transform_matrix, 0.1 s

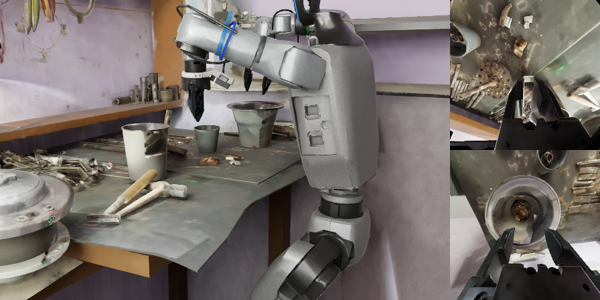R 293 -229 164, 13 9 -99, 99 -3 13, 50. L 282 69 123, 4 -8 -100, -73 67 -8, 15. Camera -367 951 272, 53 -82 -21, -84 -54 -1
right matrix: 0.022 0.991 0.135 0.293 0.996 -0.034 0.086 -0.229 0.089 0.132 -0.987 0.164; gripper: 0.050
left matrix: -0.678 -0.734 0.043 0.282 -0.734 0.674 -0.076 0.069 0.026 -0.083 -0.996 0.123; gripper: 0.015

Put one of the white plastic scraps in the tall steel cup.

right matrix: 0.022 0.991 0.134 0.293 0.996 -0.034 0.086 -0.229 0.089 0.132 -0.987 0.163
left matrix: -0.678 -0.734 0.047 0.283 -0.734 0.674 -0.083 0.067 0.029 -0.091 -0.995 0.126; gripper: 0.010
